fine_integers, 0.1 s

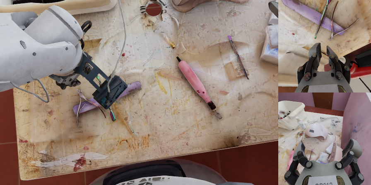R 455 -344 194, 93 25 -29, 26 -97 -1, 126. L 387 128 58, -1 -1 -100, -66 75 0, 15. Camera 143 -20 859, 23 2 -97, -15 -99 -6
45490,-34449,19437,-23794,-3039,-17735,12620,38653,12786,5816,11028,-29342,48,1539

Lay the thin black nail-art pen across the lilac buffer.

45490,-34449,19437,-23795,-3039,-17735,12620,43216,17276,5209,16601,-26736,-14,2048
